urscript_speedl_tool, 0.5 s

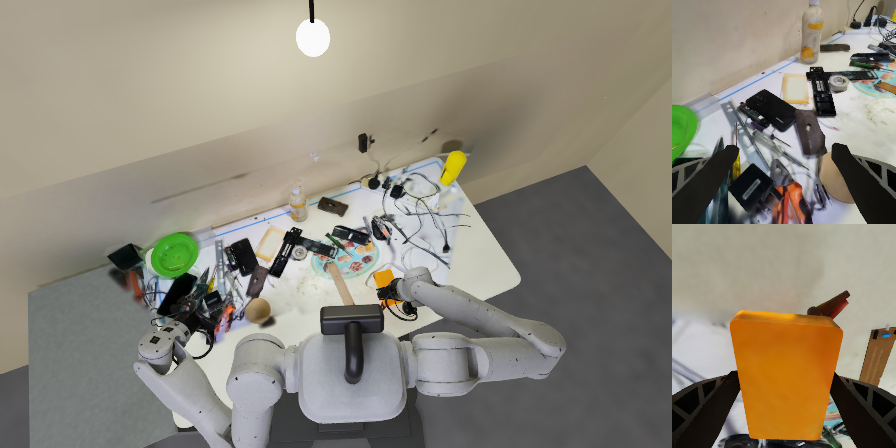R 198 1243 408, -20 94 27, -95 -11 -30, 68. L -380 1136 351, 27 58 77, 94 2 -34, 82. Camera 1313, 1 88 48, 100 -1 0

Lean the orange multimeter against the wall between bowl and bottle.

speedl(in_tool([-0.072, 0.107, -0.071, -0.63, -0.23, -0.26]), a=5) # right
rq_move(173) # right
speedl(in_tool([0.000, 0.000, 0.000, 0.00, 0.00, 0.00]), a=5) # left
rq_move(0) # left
